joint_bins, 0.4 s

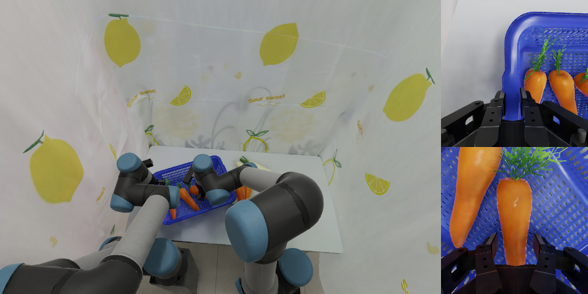R joints -149 -75 127 -142 -90 -40, 318 118 33, -1 0 -100, 94 -33 -1, 46. L joints -180 -110 147 -130 -97 -24, 278 331 100, 5 -12 -99, 40 -91 14, 17. Camera -132 32 1089, 57 2 -82, 7 -100 2

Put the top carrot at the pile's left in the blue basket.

128 117 123 144 128 128 157 128 128 128 128 128 128 0
